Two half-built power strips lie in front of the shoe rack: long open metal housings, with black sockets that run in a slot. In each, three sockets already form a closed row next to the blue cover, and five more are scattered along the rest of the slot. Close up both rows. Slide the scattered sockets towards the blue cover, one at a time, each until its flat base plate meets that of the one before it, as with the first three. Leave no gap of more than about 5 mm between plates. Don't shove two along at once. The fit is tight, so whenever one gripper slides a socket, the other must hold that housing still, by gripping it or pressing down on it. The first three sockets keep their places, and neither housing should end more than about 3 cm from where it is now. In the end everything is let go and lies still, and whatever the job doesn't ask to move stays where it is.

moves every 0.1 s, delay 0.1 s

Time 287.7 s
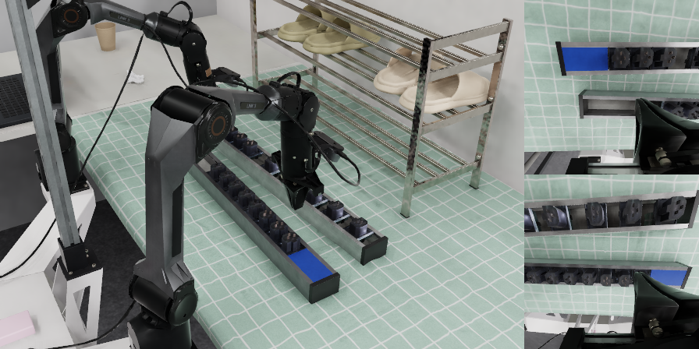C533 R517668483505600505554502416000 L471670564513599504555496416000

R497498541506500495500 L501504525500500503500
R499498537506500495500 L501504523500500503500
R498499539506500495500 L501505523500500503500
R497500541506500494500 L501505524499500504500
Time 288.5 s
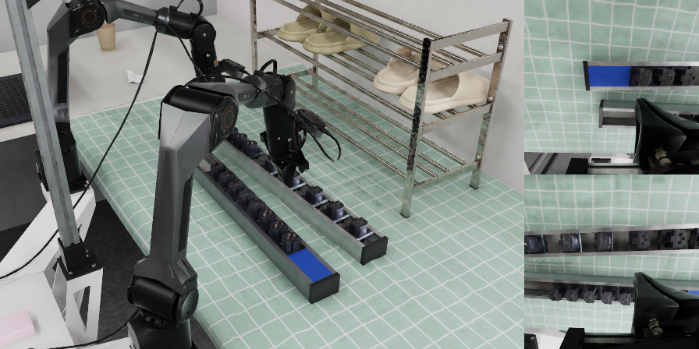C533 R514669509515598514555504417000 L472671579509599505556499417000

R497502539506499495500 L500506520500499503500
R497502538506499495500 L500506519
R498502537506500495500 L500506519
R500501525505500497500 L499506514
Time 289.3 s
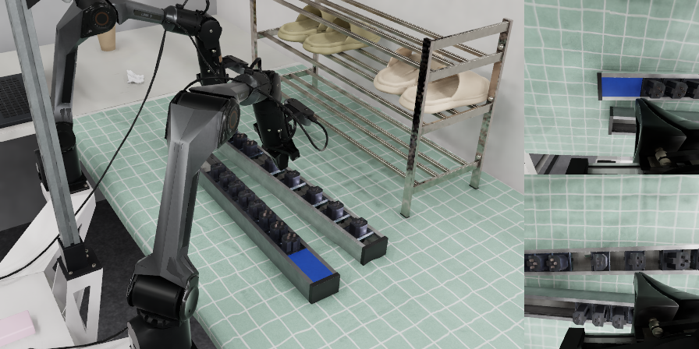C533 R512672525521596520556505417000 L473671586507600505557500418000

R500499515504499498500 L498506509
R501499514504499498500 L498505508
R501498513504500498500 L498505508
R500498513503500498500 L498505508
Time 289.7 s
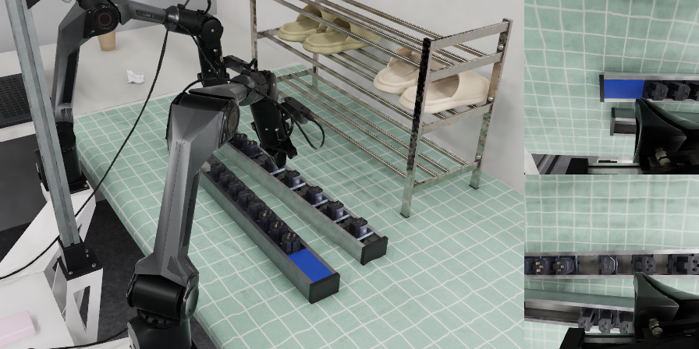C533 R511673529522595522556505418000 L473672588507600504557500418000

R500498513503500498500 L498505508
R500498510503499498500 L498505507
R501498506 L498504506
R501497504 L498504505
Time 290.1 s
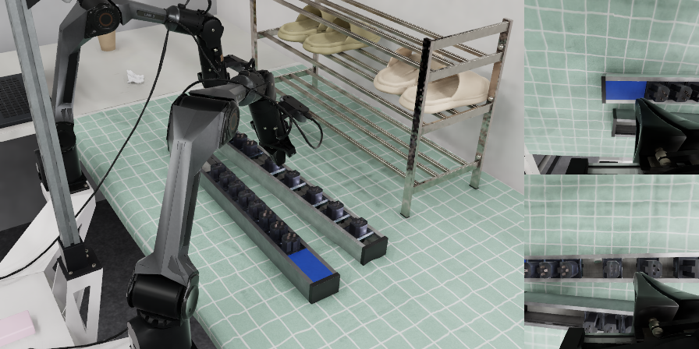C533 R511674532524594523556506418000 L473672589507600505557500418000

R501497504 L498504504
R502497503 L498505504
R502497503 L498505504
R501497503 L498504503
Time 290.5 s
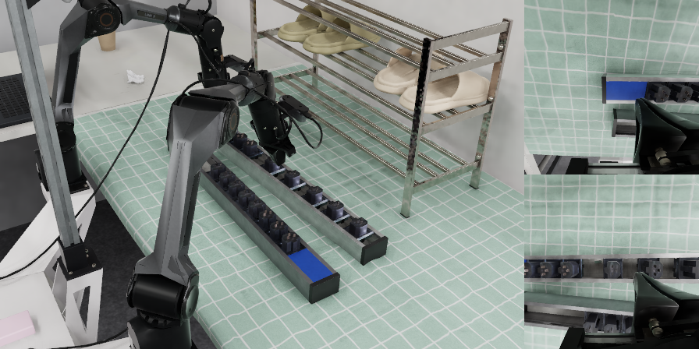C533 R511674532524594523557506418000 L473672589506600504557500418000

R500498501 L499502502
hold
hold
hold
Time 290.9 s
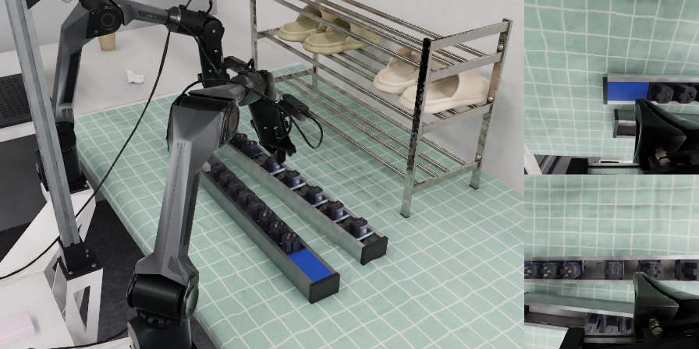C533 R511673533524594525557507418000 L473673589505600504557500418000

hold
R501504501 L501515502499498502500
R502510503501499500500 L503530503498498504500
R502509502 L503527503498498503500
R502514502 L503519502
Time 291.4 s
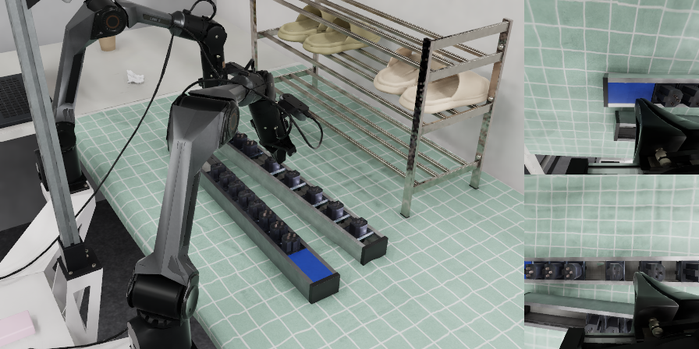C533 R511674534525593526557508418000 L472678589501600502557501418000

R503517501 L504510502
R504521501 L503509502
R505523500 L502511500
R505523499499501500500 L492521495498498504500
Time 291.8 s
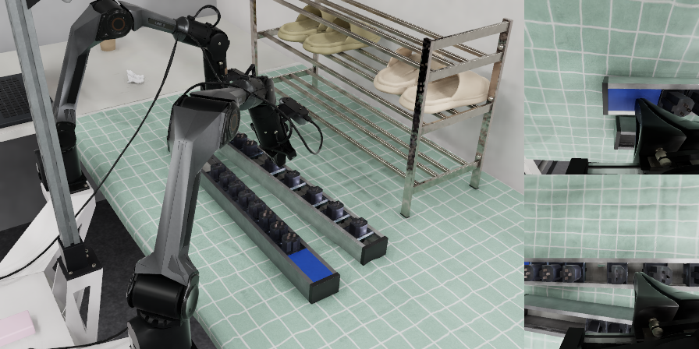C533 R512677535524593527558509419000 L473682590501600502557501418000

R505522498 L484528490495498508500
R504522499 L479534487494498511500
R503522500 L473542484492499514500
R495516509500501499500 L475540485493499513500
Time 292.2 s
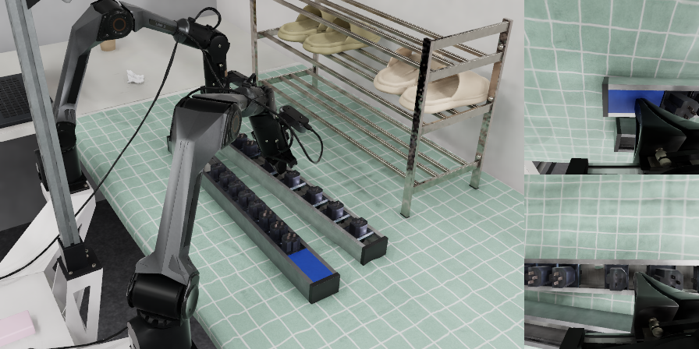C533 R512682535525593528558508419000 L473683590501600502557501418000

R488510518500501497500 L477538486493499512500
R481505526501501496500 L477538486493499512500
R477500532502500496500 L477538486493499512500
R474500535504501496500 L477538486493499512500
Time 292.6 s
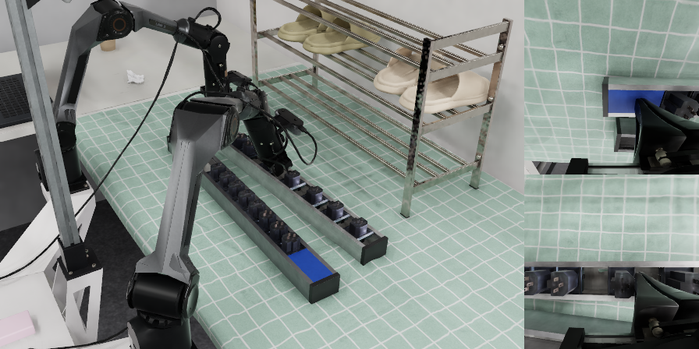C533 R510685540529592527557506418000 L473683590501600502557501418000

R472499538505500496500 L477538486493499512500
R475499532505500496500 L477538486493499512500
R480499524504500497500 L477538486493499512500
R485500516503500499500 L477538486493499512500
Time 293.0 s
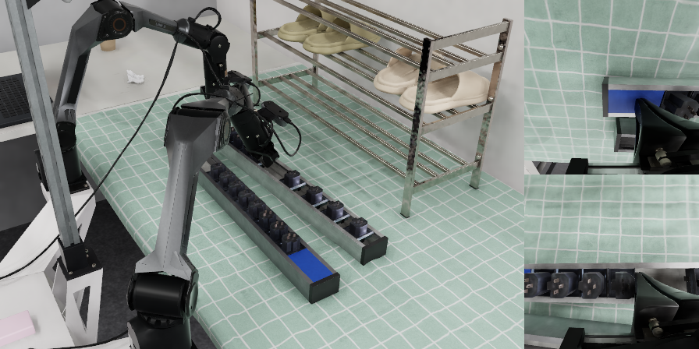C533 R505685548535589528557504418000 L473683590501600502557501418000

R484499517505499500500 L477538486493499512500
R492495505504497503500 L477538486493499512500
R499491493502497506500 L477538486493499512500
R505488485501496507500 L477538486493499512500
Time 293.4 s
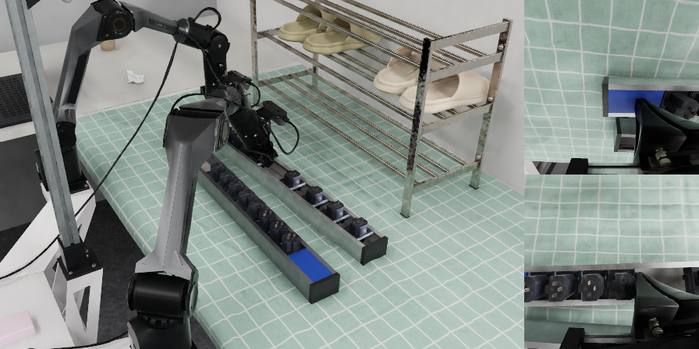C533 R505684548536589527556503417000 L473683590501600502557501418000

R507488485500498506500 L477538486493499512500
R511487483499499504500 L477538486493499512500
R509487484498500504500 L477538486493499512500
R506487485498500503500 L477538486493499512500
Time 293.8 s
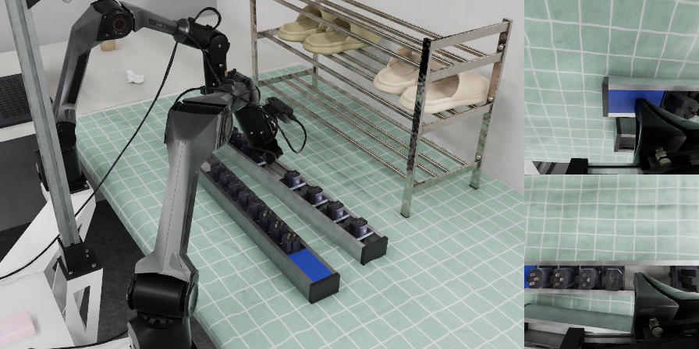C533 R506680544530591529558507419000 L473683590501600502557501418000

R504488486497500503500 L477538486493499512500
R503491486497500503500 L477538486493499512500
R503494487497500503500 L477538486493499512500
R503494488497500502500 L477538486493499512500
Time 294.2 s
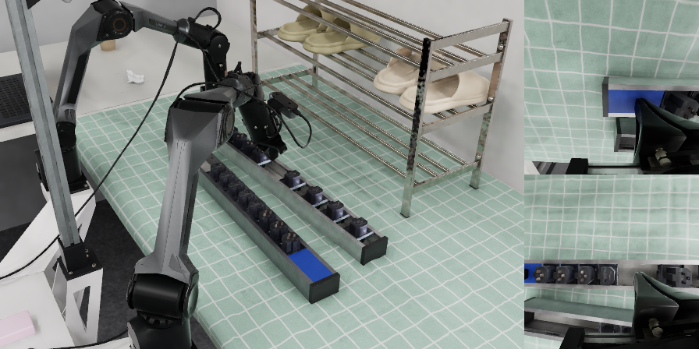C533 R508676541528592529558508419000 L473683590501600502557501418000

R503495489497500502500 L477538486493499512500
R502495489497501502500 L477538486493499512500
R502496490498501502500 L477538486493499512500
R502498492 L477538486493499512500
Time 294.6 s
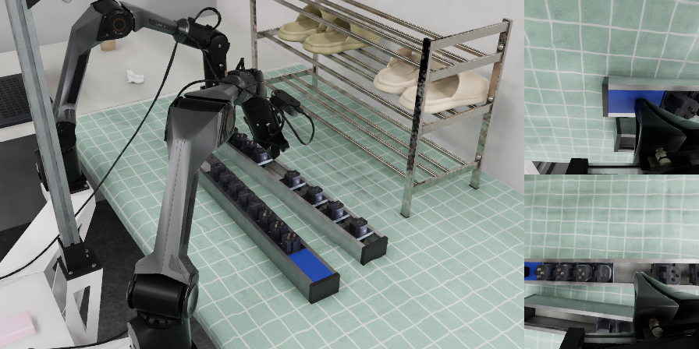C533 R508673539527592528558507419000 L473683590501600502557501418000

R501499494 L477538486493499512500
R501501495 L477538486493499512500
R500501495 L477538486493499512500
R500501495 L477538486493499512500
R501501495 L477538486493499512500
R501501496 L477538486493499512500
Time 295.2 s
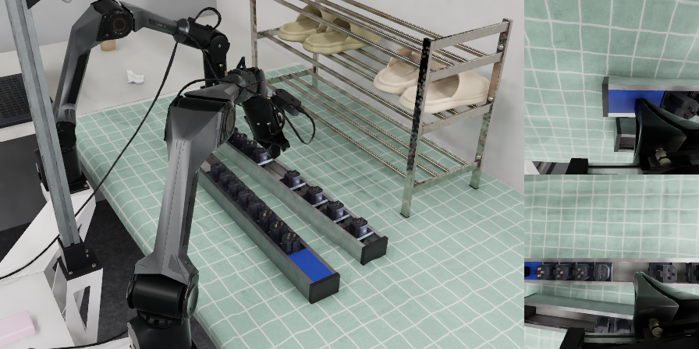C533 R509673538527592527558507419000 L473683590501600502557501418000

R500501497 L477538486493499512500
L477538486493499512500
L477538486493499512500
L477538486493499512500
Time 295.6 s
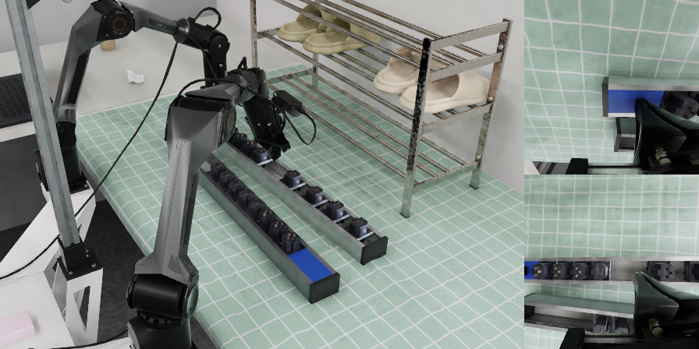C533 R509673537526593526557507418000 L473683590501600502557501418000

L477538486493499512500
R509500489499499502500 L477538486493499512500
R519501477498499503500 L477538486493499512500
R524501473498499503500 L477538486493499512500
R526501472498500503500 L477538486493499512500
